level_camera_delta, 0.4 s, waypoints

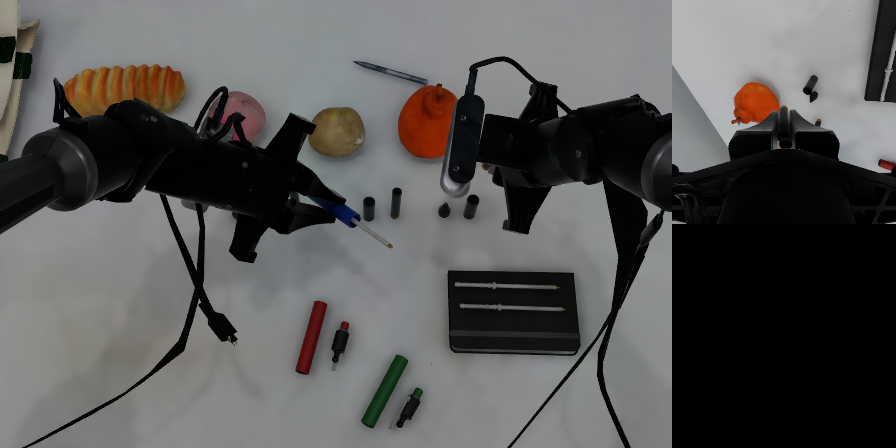R 155 709 413, -18 89 43, -21 39 -90, 10. L -29 687 356, 69 71 14, -44 56 -70, 14. Camera 841, -2 90 44, 100 3 0

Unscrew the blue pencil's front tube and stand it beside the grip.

R517530511463532497490 L500500500500500500486
